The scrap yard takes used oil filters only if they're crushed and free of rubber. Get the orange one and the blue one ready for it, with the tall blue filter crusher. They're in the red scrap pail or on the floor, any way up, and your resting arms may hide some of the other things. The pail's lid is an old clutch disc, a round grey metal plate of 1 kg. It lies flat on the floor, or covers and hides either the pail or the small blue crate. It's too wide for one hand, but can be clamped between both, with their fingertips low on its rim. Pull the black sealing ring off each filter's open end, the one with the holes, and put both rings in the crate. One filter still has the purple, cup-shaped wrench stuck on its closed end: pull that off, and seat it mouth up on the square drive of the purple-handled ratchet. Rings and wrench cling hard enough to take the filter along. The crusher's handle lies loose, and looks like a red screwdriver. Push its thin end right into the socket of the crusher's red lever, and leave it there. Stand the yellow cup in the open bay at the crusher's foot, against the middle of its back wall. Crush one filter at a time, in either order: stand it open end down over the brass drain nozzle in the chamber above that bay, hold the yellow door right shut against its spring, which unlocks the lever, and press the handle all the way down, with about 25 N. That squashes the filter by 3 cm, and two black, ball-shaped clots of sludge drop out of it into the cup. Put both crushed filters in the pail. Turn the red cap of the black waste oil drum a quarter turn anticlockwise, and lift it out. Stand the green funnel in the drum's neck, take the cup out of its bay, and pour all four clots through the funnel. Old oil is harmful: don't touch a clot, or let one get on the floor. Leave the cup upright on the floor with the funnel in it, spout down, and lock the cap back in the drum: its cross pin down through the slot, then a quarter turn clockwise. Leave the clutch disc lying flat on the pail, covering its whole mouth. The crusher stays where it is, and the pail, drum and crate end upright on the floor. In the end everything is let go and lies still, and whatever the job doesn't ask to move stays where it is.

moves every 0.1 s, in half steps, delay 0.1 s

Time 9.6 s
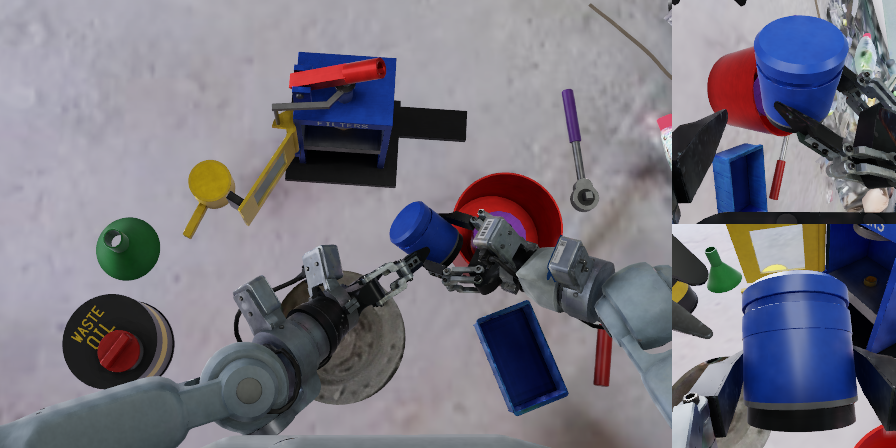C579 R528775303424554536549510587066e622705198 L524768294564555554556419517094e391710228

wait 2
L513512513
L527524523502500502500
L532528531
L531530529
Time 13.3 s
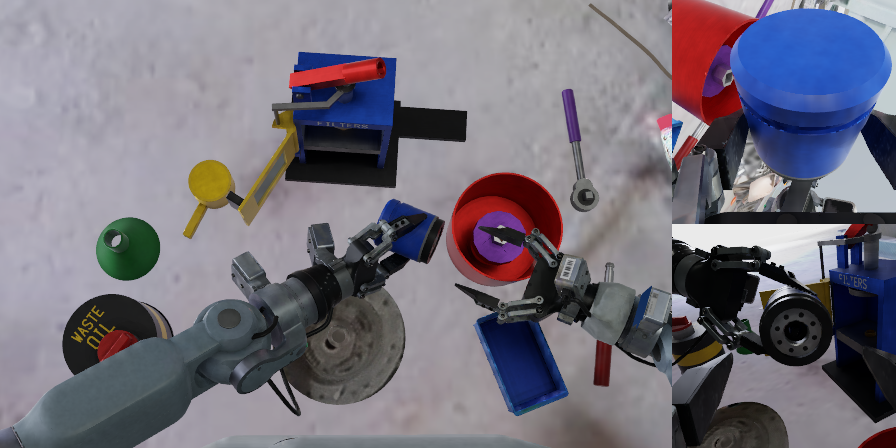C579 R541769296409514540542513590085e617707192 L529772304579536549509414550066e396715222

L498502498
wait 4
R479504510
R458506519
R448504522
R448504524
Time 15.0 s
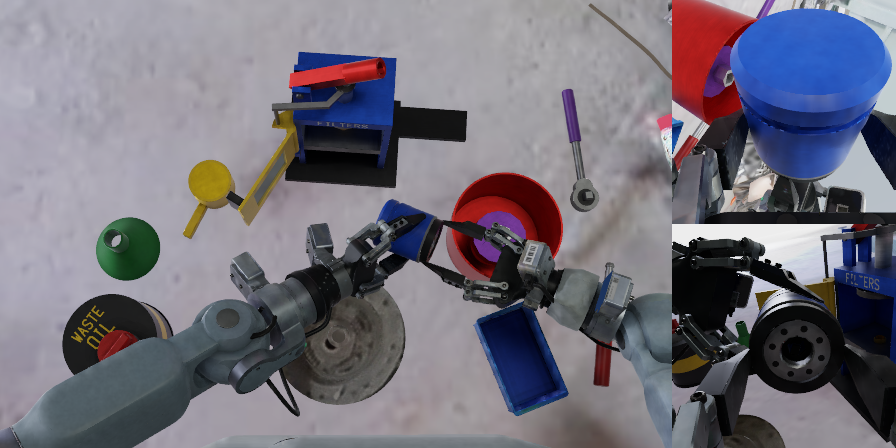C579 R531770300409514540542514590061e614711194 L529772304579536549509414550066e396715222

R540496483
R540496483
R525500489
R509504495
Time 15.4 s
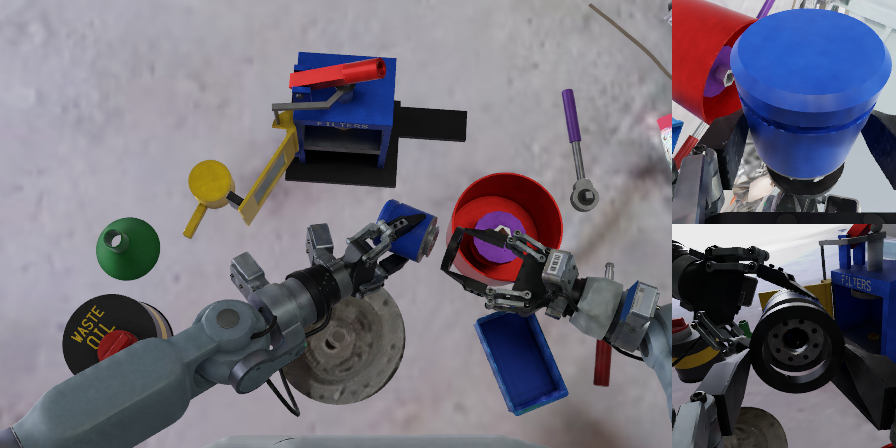C579 R538769297409514540542513590061e617708193 L529773304579536549509414550066e396715222

hold
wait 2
R505508493500496496490 L496504504505500507490
R511514489501492490490 L493508509508502513490
R522528477502486478490 L488512517515504526490
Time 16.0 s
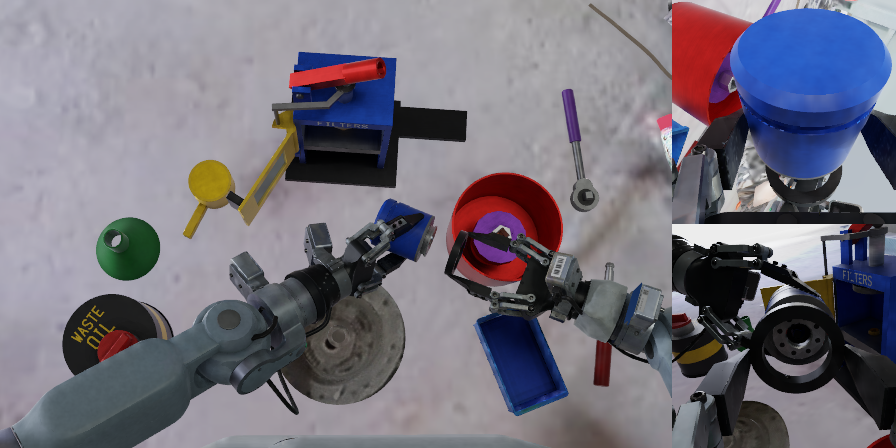C579 R539771295409517538540512591061e619706193 L528774304577539550513413548066e396715223

R529538469502480468490 L477518527523504540490
R532542464502476464490 L475518531525504543490
R534542460502474462490 L475518531527504545490
R534542460504474461490 L478518533527504547490
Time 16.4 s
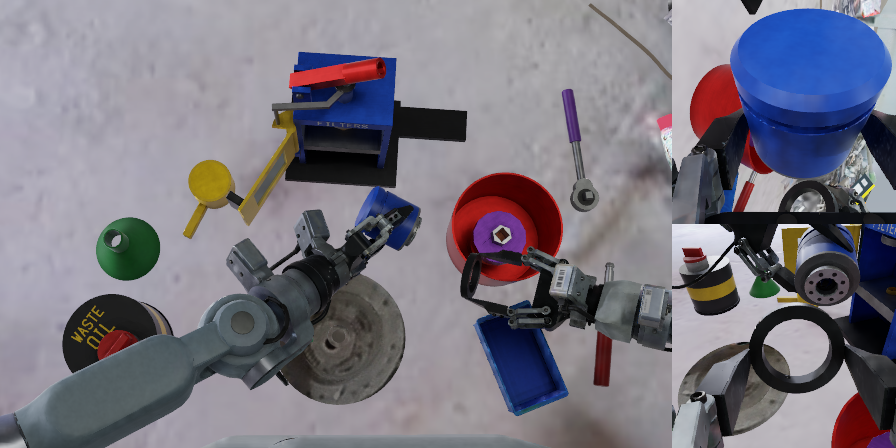C579 R546781287412541523526502597061e625700196 L521780311563554557544416531066e397715229

R534542460504474461490 L480520533527506547490
R531544456502474462490 L480520533527506545490
R531542458502474462490 L474524533525504547490
R531542458504474461490 L473526531525504547490
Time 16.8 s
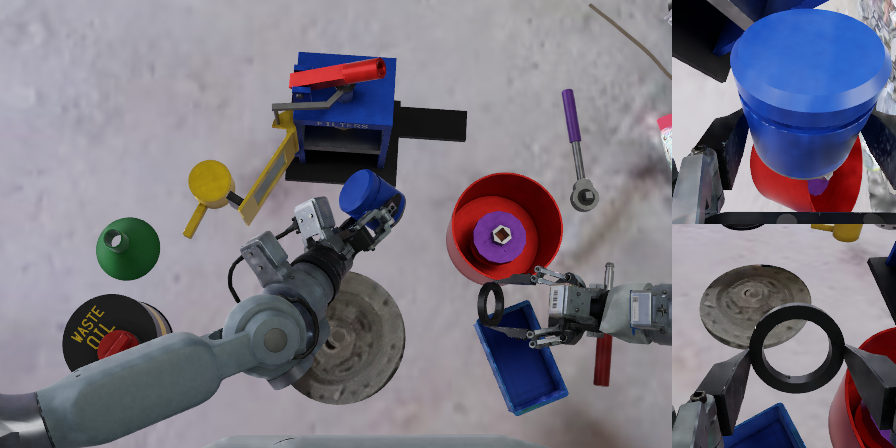C579 R554791278425565507506496600061e631693199 L515785318544561566573433514066e401717236

R530542460504474461490 L476526533527504547490
R530540460502474464490 L472530533528504549490
R528540461502474464490 L472530533526504549490
R530542460504474461490 L472530533526504549490
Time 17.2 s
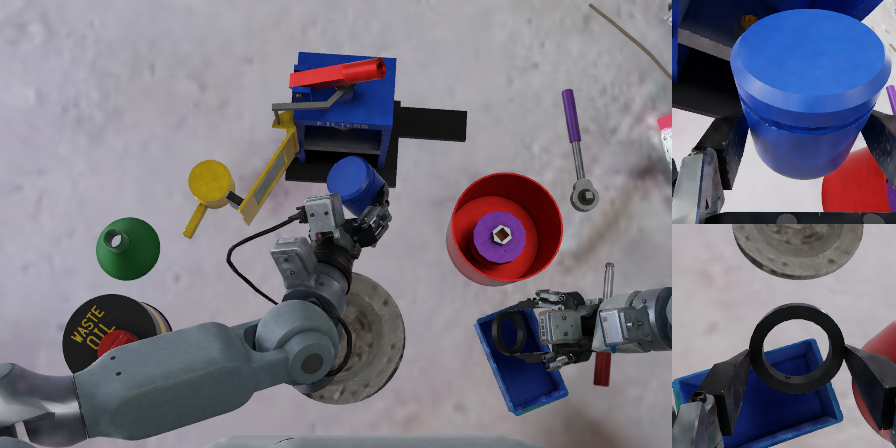C579 R563801270447585496485495599061e634689202 L509790325524558578592462501066e408721242

R528540461504474463490 L472528533528504549490
R522532465503478470490 L473528529523504544490
R519528472501480474490 L475526525518504538490
R510518481500486482490 L482516520513502527490
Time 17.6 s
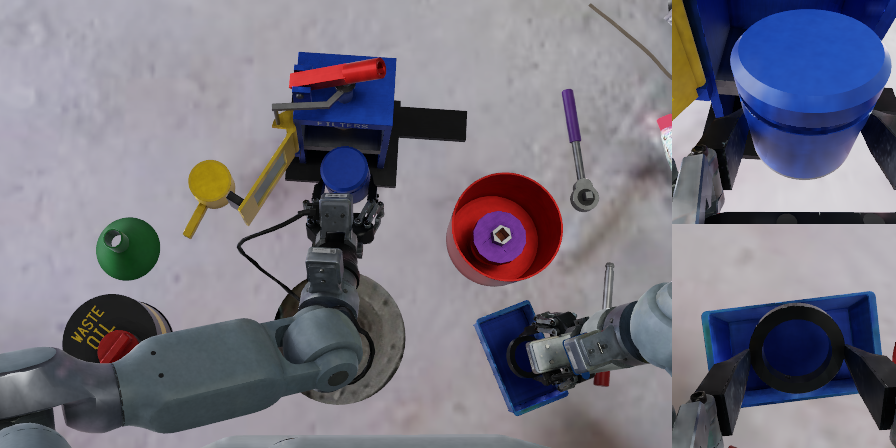C579 R570809262471595491468499595061e634690204 L503795331509549587600493494066e415723246

R501510490501492490490 L489512513508500515490
R500504498 L495504507505500507490
L496500504
R498498504
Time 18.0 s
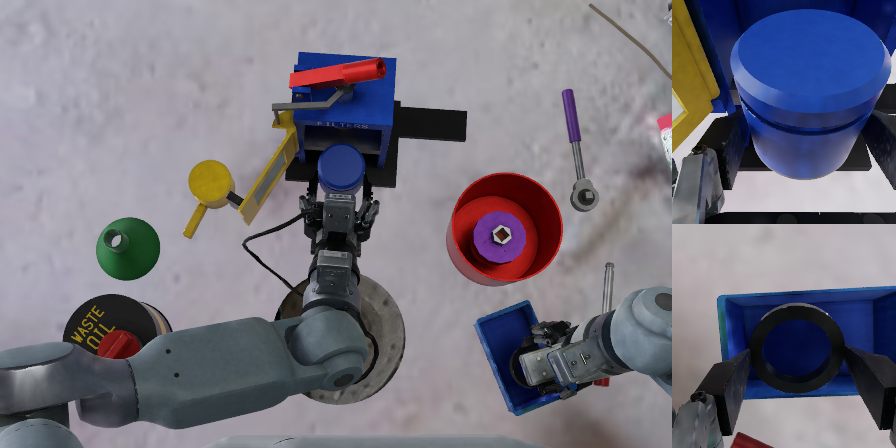C579 R570811260476596490465501594061e634691205 L502797332506547588600500493066e417724247

R498500504 L500498504
L500498502
hold
hold
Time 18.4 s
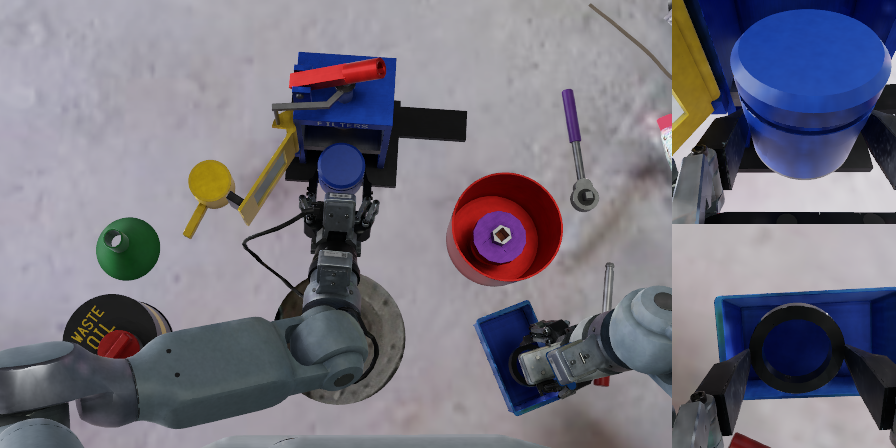C579 R570811261476596490465501594061e633692205 L502797333506546588600501493066e418724248

hold
R500516500 L501498528
R500534500 L502496554
R500556500 L499486566
R502570500 L499482563
R502560498 L503490560
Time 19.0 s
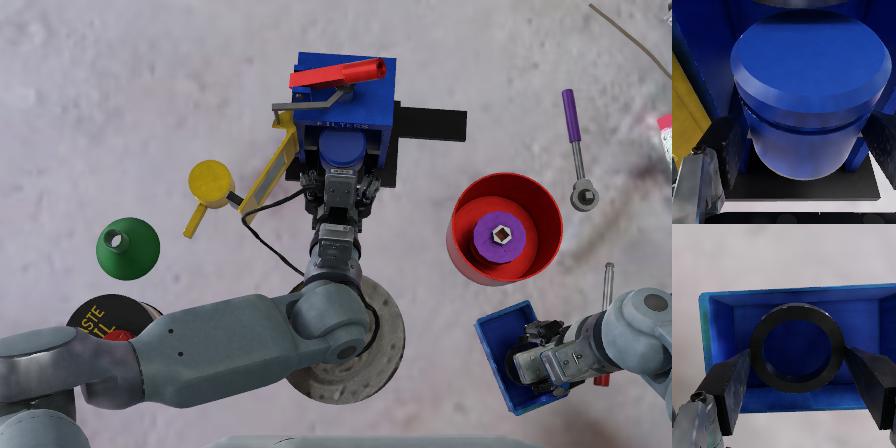C579 R569821261476597491464500593061e630697205 L503795343506547588600501493066e419723252

R504542498 L503494562
R504520502500502500514 L499502546
R502506500500500500512 L497508528
R502500500500500500509 L497514512
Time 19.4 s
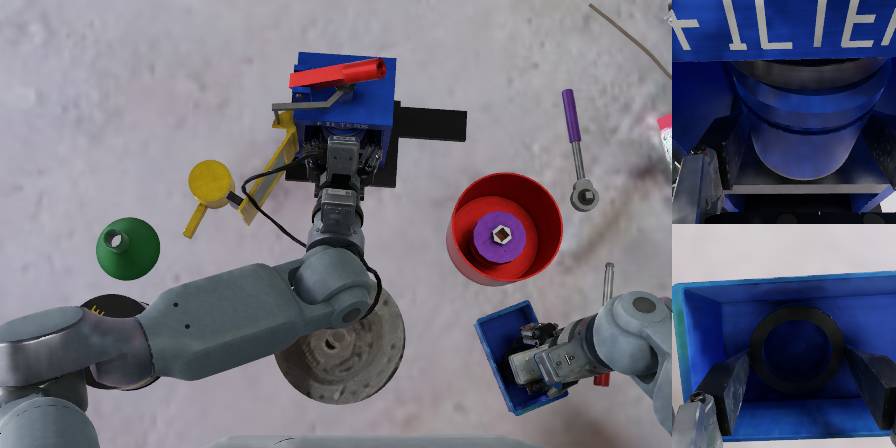C579 R570826261476597490465501594070e628700205 L503795352506546588600501493066e422723256

L499512508
L499512506
L498514504
L498510502
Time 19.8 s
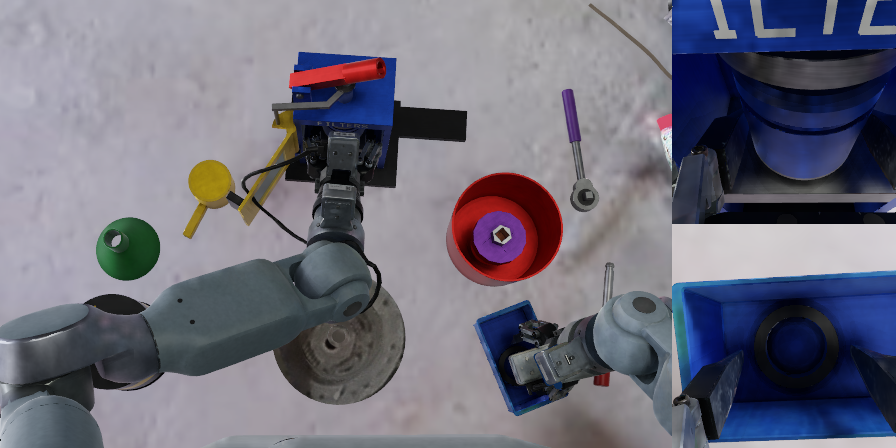C579 R570826261476597490465501594072e628700205 L503797354506546589600501493066e423723256

L498504500
L498504498
L498504498
L498504500
L498504500
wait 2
R500488500 L498502498500500498514
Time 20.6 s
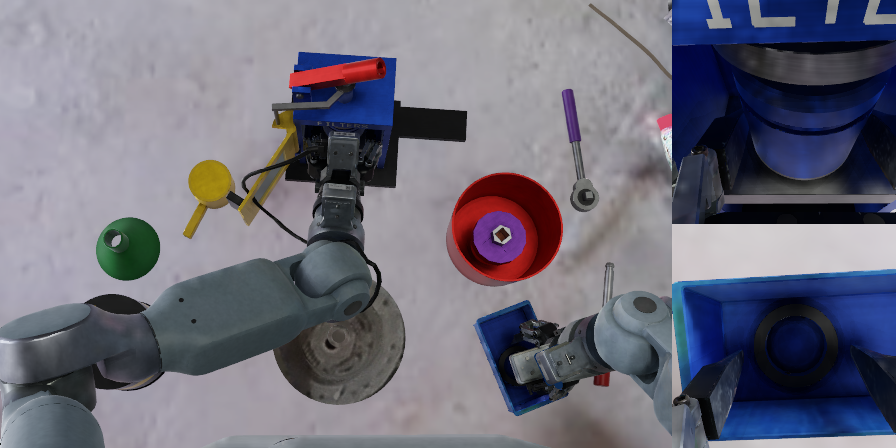C579 R570826261476597490465500594072e628699205 L503797354506546589600501493066e423723256

R500474500 L498502498500500498509
R498444500 L498504498500500500506
R498420500 L500504498
R523442509509474495478 L498502482
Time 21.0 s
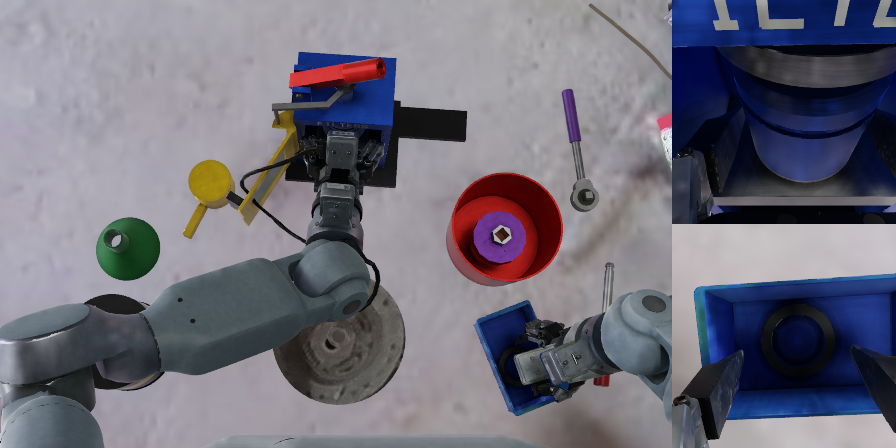C579 R571816260476597490466501594072e632694206 L503797354506546589600500493074e423723255

R546474517517452488478 L498498468
R556498516519446486485 L497496434
R557508520521444486500 L496490410
R562512515518444484500 L501462403498504498514
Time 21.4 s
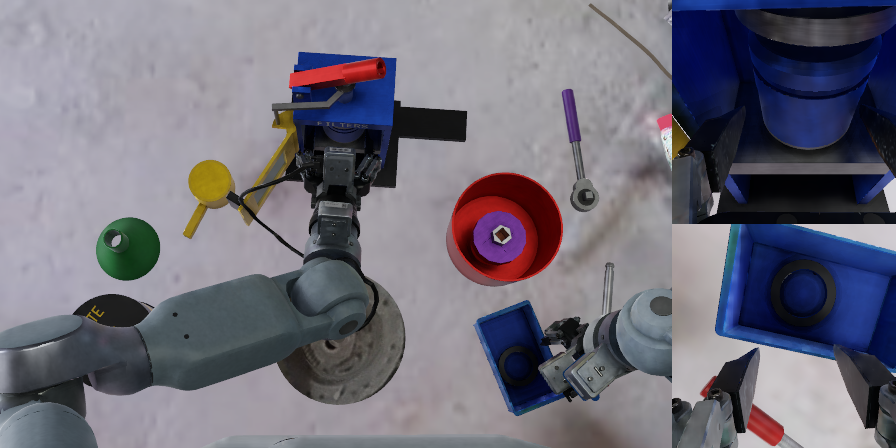C579 R581814264487599496436495577051e637687208 L502796346505545589600501494074e420723253

R562514515518444484500 L502430413498506498514
R564516517519444486500 L497392436500510496510
R564516513519444486500 L492378447499514494500
R560514511517452486500 L450394465499516492500
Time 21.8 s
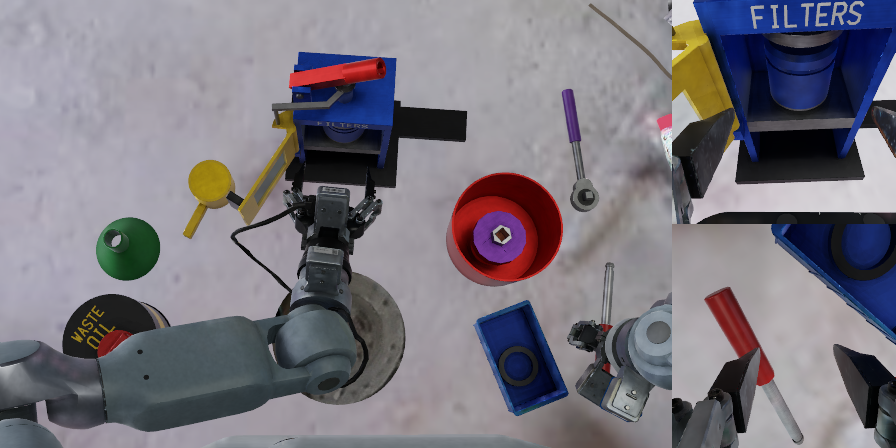C579 R596817269499599510407495537050e640680211 L499778329511546588599500488087e404715246

R549512505513460487500e506484499 L415416477499520490500
R532510500507474491500e502492496 L380450493497520494500
R520508498504484496500 L373470502497520494500
R512502503502492498500 L364484511496522498500
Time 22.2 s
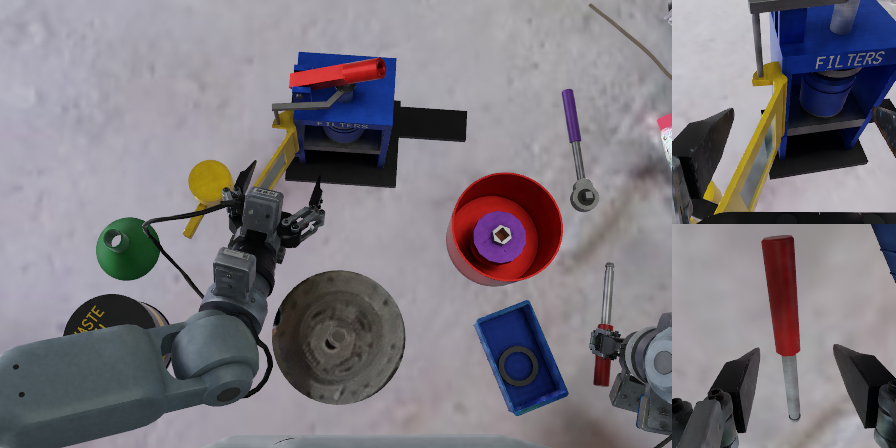C579 R603818270502598517401499516050e641677211 L478768326527548584596493472087e381693240

R506502497 L363490514494524503500
L373522518493524507500
L385560517491522511500
L417600511491518513500
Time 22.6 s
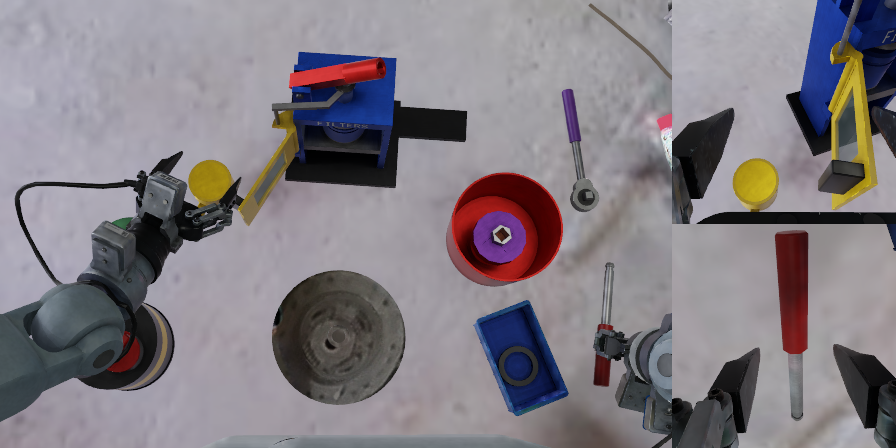C579 R604819270502599517401500515050e641676211 L455772328542554573589493454087e370674234

L440624507491516513500
L470640497491516513500
L472642497492512515500
L483628494491510511500
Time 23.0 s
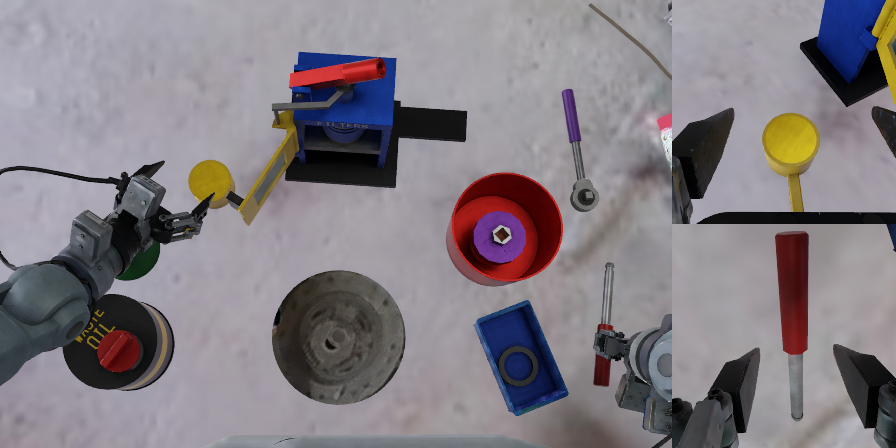C579 R604819270502599517401500515050e641676211 L448798328545561565583498445087e374681237

L481614494493508511500
L483580496495506509500
L487552495497504506500
L492524499
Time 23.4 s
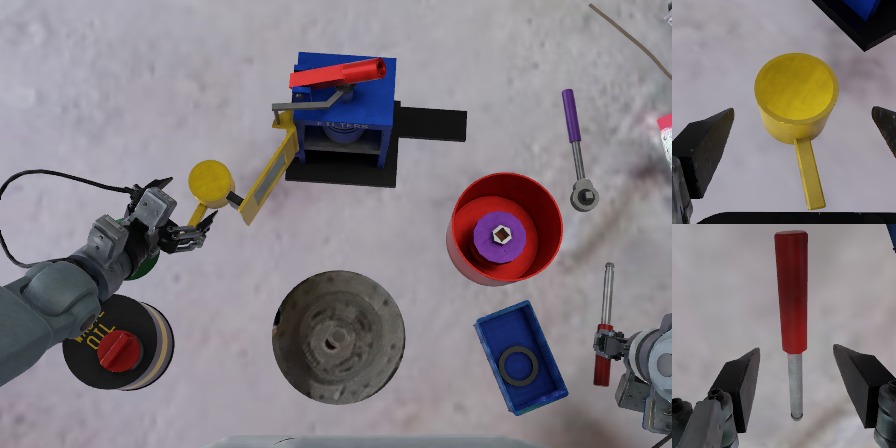C579 R604819270502599517401500515050e641677211 L446815328545566561580500441087e379690241

L498508498
hold
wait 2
R501524506 L509512509
R501548510 L517526522
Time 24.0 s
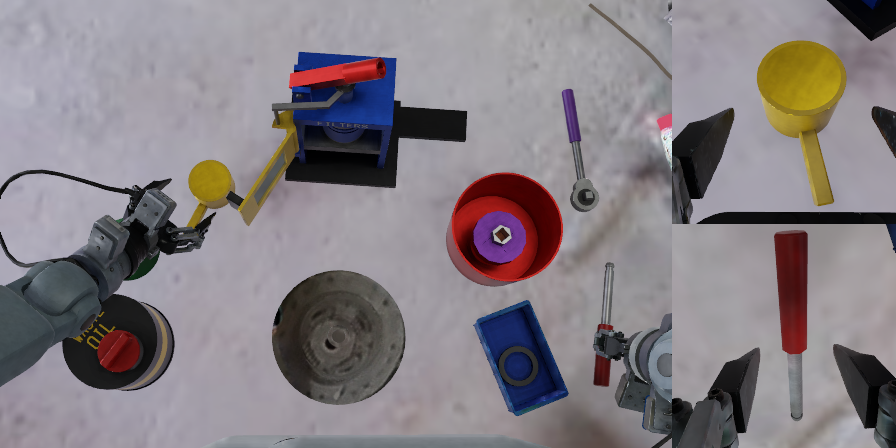C579 R604820270502599517401500515050e640679211 L446817328544566560580501440087e381693243

R503560510 L521530530
R507560511 L516528532
R507534507500502498460 L514528533
R506510501500502498460 L516528532
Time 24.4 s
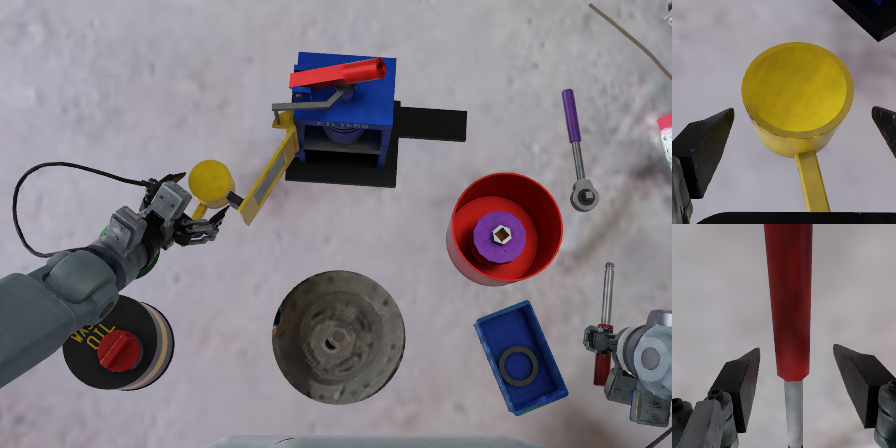C579 R603830272502599517401499515045e637687211 L450822332545566560580500440087e385698245

R504500500500500500462 L506516521500498500460
R502500500500500500480 L497504510500498500460
R502500500500500500479 L495498507500498500460
R502500500500500500479 L496498504500498500460
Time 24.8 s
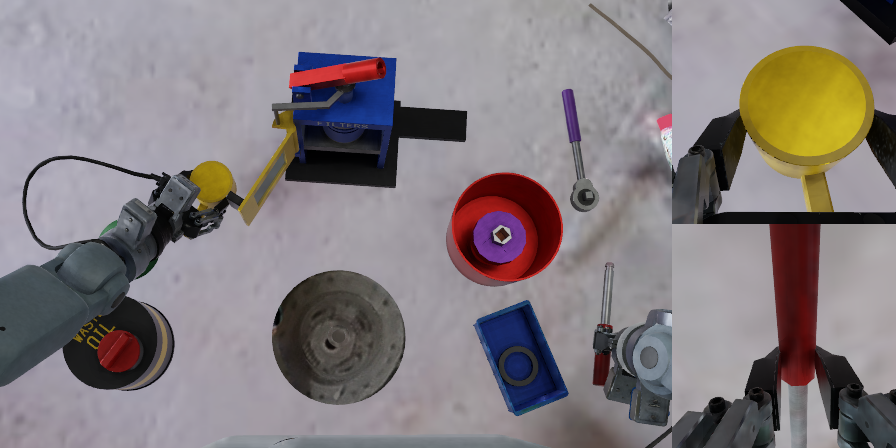C579 R604831272502599517401499515022e637687211 L452825335545566560580500440068e388700247

R502478500 L496480504500498500460
R502458500 L498460504500500500460
R498450502 L503450508
R494452503 L507450507
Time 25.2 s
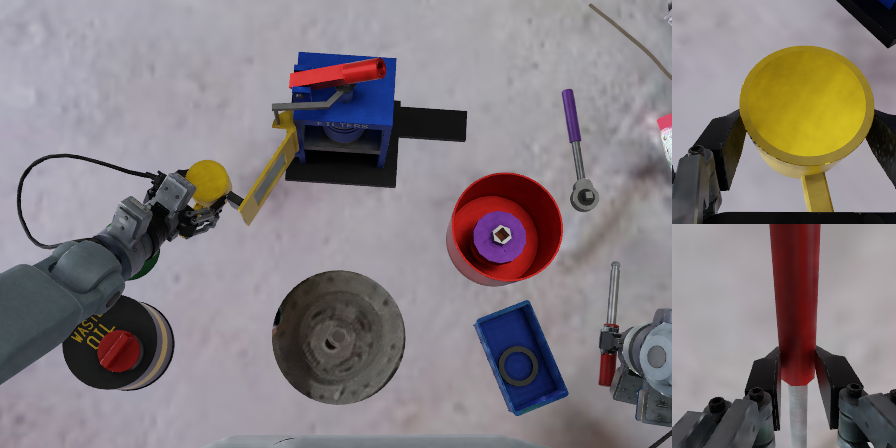C579 R605825272503599517401500516022e638683211 L451820335544567560580500440068e385698247

R494472501 L506470503
R496490500 L506488503
R496498498 L504496504
L502496504
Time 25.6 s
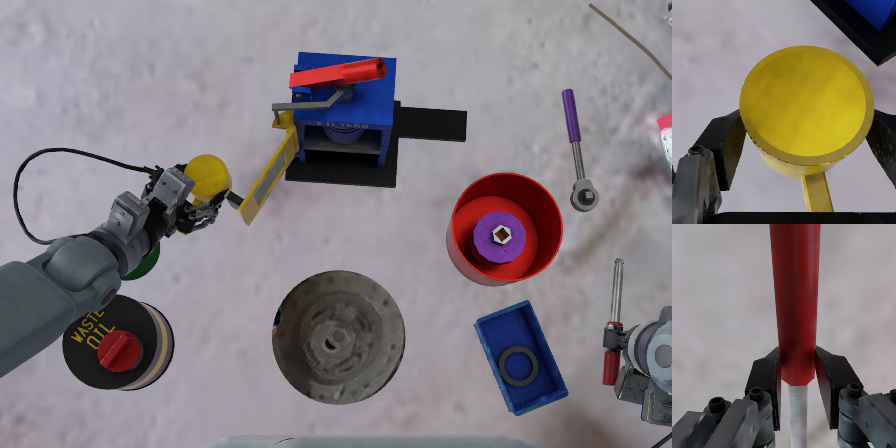C579 R604821272502599517401500515022e640680211 L452817335545567560580500440068e383695246

L502496504
L502496504
L502498504
hold
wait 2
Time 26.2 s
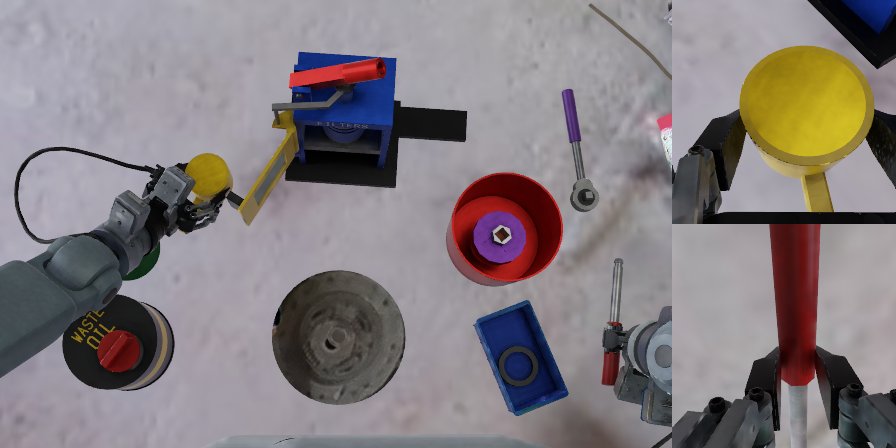C579 R604821272502599517401500515022e640679211 L452817336545566560580500440068e383694246

hold
R493492507501506506490 L500484500500498496490
R485482514501514510490 L500468498499498494490
R471462531502528522490 L500428496496498486490
R457448545502540532490 L504398496494498479490
R458438555504546536490 L504374502495498474490
